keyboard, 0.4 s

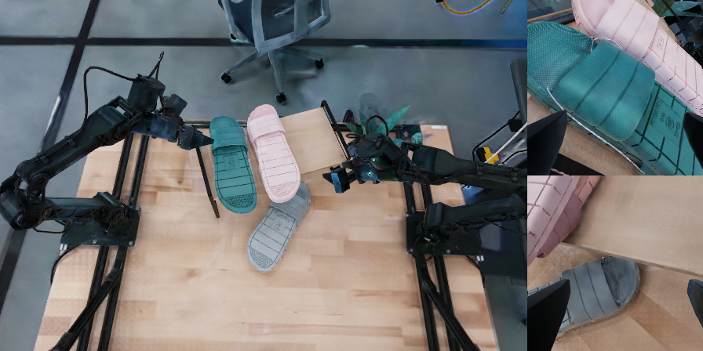R 192 837 407, -60 72 34, 74 36 56, 79. L -160 794 483, 82 57 9, 49 -60 -63, 79. Camera 1031, 0 91 42, 100 0 0

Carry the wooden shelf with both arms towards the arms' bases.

R> d12 r21 w51 k9 e3 l6 x46 L> a12 s9 k7 q8 j1 x47
